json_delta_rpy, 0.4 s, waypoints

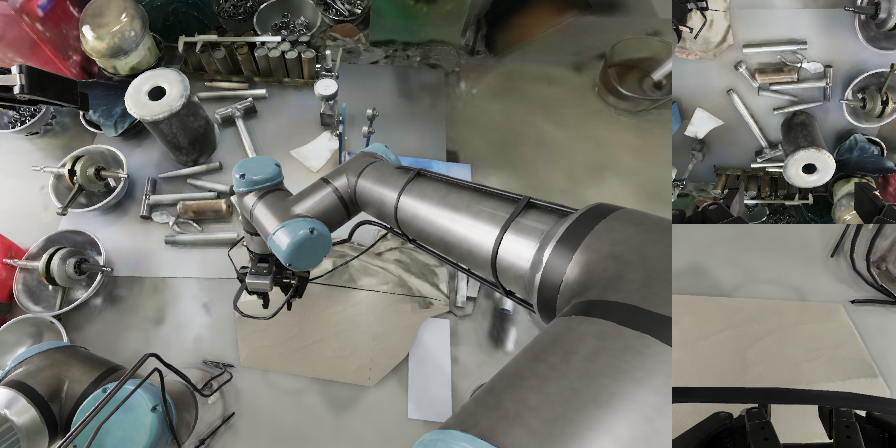R 207 139 33, -46 2 -89, 4 100 0, 43. L 374 366 429, 51 0 -86, 0 100 0, 88. Camera 79 -5 756, 39 4 -92, 3 -100 -3

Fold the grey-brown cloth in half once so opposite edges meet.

{"right": {"position": {"x": -3.7, "y": -0.2, "z": -19.6}, "rotation": {"roll": -0.1, "pitch": 0.2, "yaw": 0.1}}}
